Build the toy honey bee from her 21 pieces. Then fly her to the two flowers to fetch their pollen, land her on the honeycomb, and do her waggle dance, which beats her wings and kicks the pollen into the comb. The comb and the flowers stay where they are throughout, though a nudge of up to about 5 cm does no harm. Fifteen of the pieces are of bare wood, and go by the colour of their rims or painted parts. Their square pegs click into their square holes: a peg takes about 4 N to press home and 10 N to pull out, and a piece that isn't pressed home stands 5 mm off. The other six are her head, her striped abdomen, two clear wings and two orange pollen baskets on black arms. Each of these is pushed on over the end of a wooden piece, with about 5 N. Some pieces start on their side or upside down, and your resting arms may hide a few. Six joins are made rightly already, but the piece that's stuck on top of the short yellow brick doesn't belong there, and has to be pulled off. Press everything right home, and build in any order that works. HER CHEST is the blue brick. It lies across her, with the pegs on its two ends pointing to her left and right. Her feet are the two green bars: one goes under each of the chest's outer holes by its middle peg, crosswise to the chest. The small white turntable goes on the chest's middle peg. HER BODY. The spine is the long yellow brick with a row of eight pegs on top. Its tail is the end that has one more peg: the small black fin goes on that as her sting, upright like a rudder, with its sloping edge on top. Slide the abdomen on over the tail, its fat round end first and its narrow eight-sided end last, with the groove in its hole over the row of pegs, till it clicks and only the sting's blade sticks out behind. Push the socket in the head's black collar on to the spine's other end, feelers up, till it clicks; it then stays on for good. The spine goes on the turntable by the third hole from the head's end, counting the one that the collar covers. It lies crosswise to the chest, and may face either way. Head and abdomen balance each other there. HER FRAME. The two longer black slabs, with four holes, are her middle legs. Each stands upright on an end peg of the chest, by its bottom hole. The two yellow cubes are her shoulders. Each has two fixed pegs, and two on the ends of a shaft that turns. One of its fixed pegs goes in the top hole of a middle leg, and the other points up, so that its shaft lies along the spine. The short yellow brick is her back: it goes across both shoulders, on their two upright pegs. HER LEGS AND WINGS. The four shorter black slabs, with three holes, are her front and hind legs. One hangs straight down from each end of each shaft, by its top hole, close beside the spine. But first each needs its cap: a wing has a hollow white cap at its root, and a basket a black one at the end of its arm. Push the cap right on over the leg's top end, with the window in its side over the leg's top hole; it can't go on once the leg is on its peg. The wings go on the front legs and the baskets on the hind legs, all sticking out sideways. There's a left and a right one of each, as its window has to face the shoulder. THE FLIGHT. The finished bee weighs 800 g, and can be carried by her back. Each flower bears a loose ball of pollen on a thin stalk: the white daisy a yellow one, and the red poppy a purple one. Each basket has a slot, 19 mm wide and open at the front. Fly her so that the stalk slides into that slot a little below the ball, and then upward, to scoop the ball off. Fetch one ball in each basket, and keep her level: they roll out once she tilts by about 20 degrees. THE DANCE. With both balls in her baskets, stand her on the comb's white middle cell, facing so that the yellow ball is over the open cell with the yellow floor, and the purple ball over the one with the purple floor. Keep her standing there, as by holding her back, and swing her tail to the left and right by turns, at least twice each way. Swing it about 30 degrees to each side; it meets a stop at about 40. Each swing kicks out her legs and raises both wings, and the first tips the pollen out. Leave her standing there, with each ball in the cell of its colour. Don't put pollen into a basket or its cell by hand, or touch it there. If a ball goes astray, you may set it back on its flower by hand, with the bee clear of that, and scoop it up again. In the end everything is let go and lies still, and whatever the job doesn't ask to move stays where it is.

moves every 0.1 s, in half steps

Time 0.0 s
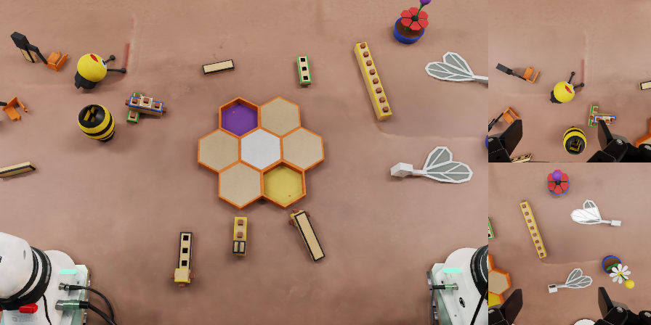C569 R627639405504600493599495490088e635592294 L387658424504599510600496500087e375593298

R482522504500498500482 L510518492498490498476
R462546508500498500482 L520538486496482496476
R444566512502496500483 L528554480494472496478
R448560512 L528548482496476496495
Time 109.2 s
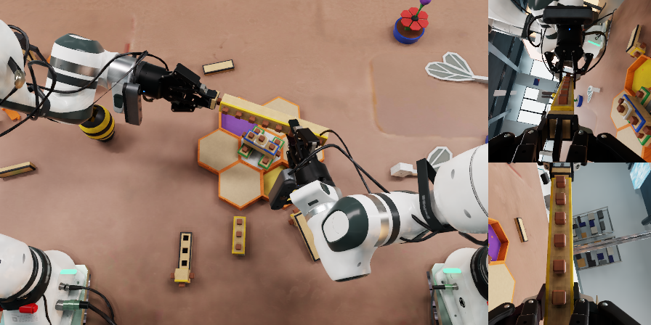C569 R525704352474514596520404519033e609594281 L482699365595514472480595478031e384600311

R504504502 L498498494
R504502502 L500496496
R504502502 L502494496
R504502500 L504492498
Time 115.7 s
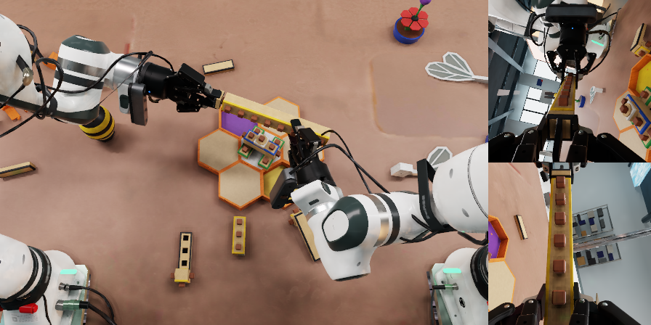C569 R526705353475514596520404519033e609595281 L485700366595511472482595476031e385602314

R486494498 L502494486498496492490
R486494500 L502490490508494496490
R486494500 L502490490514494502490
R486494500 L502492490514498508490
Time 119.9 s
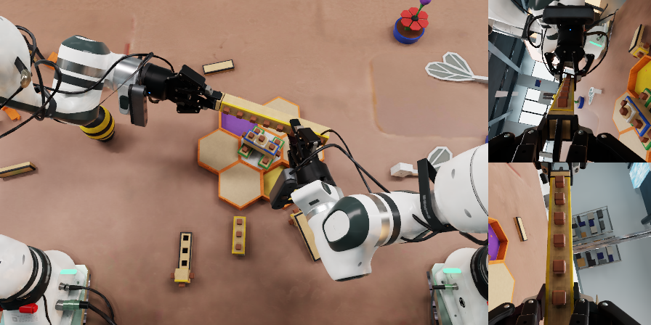C569 R526704353474514596520404519033e609594281 L485699364595512472481596478031e385600312

R504506498 L496502506
R504506498 L496502508
R492502500 L508500500504488500490
R480498502 L522496492510478500490
R480498504 L522498496512482504490
R480498502 L520500498514490508490
R476496498 L518502502508502508490
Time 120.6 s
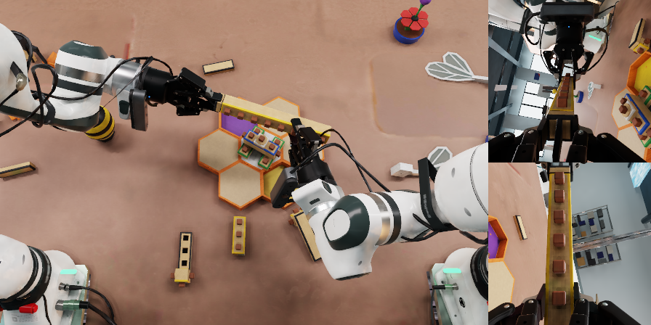C569 R527704353475514596520404519033e609594281 L485699364596515477480596479031e384599309

R476496498 L520506504500508506490
R474496498 L518510502490510500490
R474496498 L518512500484510496490
R474496498 L518512500482504490490
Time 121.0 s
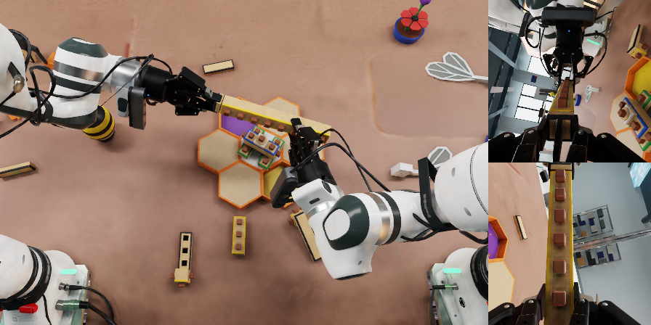C569 R526704353475514596520404519033e609594281 L485698363595515474478595477031e384598309

R476496498 L520512502484498486490
R480496498 L524508504492492488490
R482496500 L526506506502486488490
R486496500 L528506510506490494490
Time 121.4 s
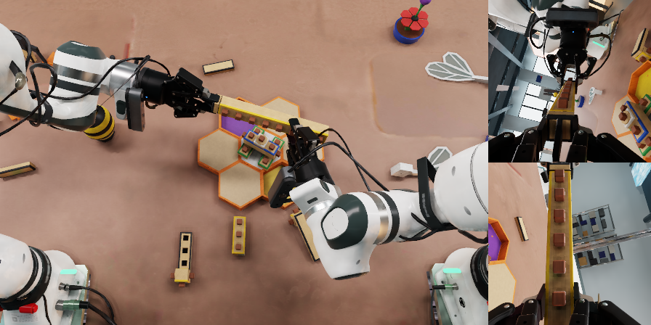C569 R525704353475515596520404520033e609594281 L484698362596511475482595473031e384599310

R488498498 L528508510508496500490
R472492500502496502490 L544506502512496502490
R456484502502496504490 L558506492516494500490
R444480502502494506490 L570506486514502504490
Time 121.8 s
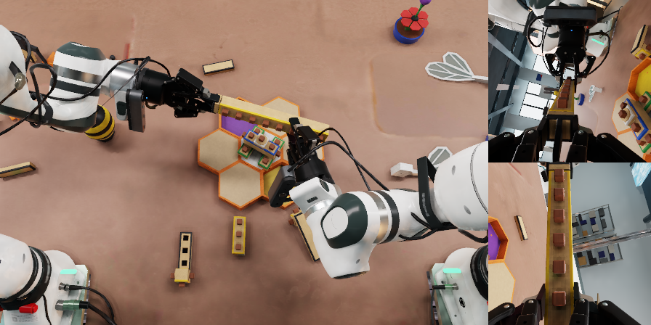C569 R525704354475515596520404520033e609594281 L484699363596512476482595475031e384599310

R432476502502494506490 L578506478512510506490
R430476500502492506490 L578506476500514502490
R430476498502492506490 L576508474490516498490
R430478498502490506490 L576510472490510494490
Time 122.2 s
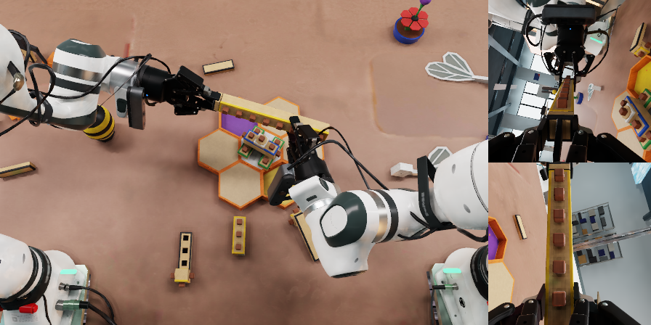C569 R526704354477515596521404520033e610594281 L484698364596514476480595475031e384598309

R430478498504490506490 L576512470492504488490
R444484496504490504490 L564510476498504492490
R454488494504492504490 L552510482502504496490
R456488494504492504490 L552508484504504496490
R466492492504492502490 L542508488504502496490
R472494492504494502490 L536508492504502496490
R478496490504494502490 L530508496
R484498490504494500490 L526508498504500496490
R490500488504494500490 L520508502504500496490
R494504488 L516506504506498496490
R500506488 L510506508506498496490
R502506488 L508506508506498496490
R502506488 L508506508506498496490
R502506488 L510506508506498496490
R502506488 L510506508506498498490
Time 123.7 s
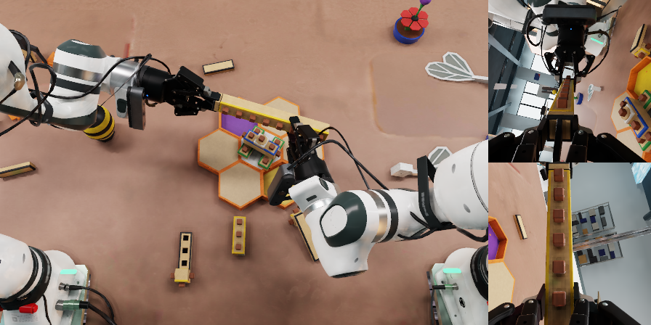C569 R526704354476515596521404520033e609594281 L484698364596514476480595475031e384599309

R502506488 L510506508506498498490
R502506488 L510506510
R502506488 L510506510
R502506490 L510504512
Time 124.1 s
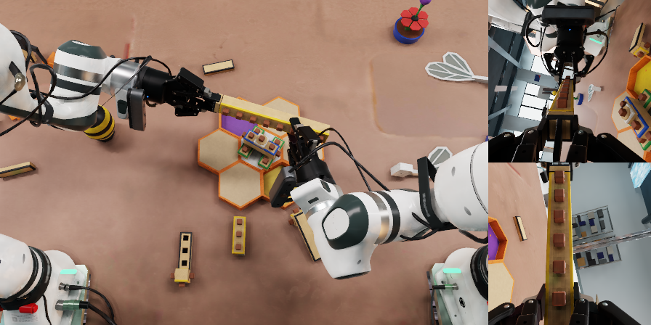C569 R526704353475514596520404519033e609594281 L485699363596514475480595477031e384599309

R500506492 L508504514
R500504496 L506504516
L504504518
L504502518
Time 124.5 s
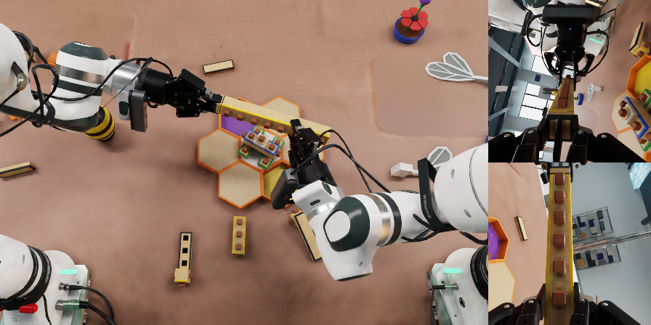C569 R526705353474514596520404519033e609594281 L485699363596513476481595477031e384599310

L502500516
L502498512
L502498510
L500498508
